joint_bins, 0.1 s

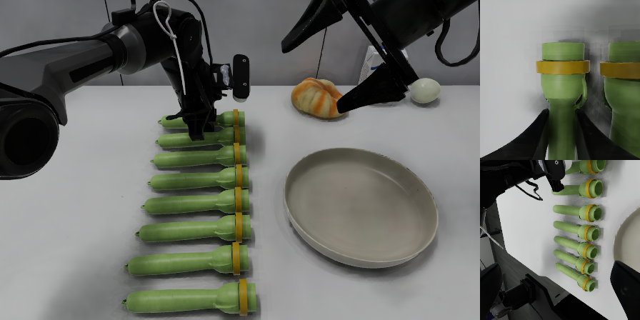R joints 9 113 -91 48 73 -7, 392 -105 207, 1 73 -69, -1 -69 -73, 99. L joints -27 155 -141 2 56 63, 548 40 19, 36 -15 -92, -93 -3 -36, 20. Camera 10 -10 429, 73 -1 -68, 0 -100 1

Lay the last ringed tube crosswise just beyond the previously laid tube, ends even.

128 128 128 128 128 128 255 128 129 126 129 129 127 78
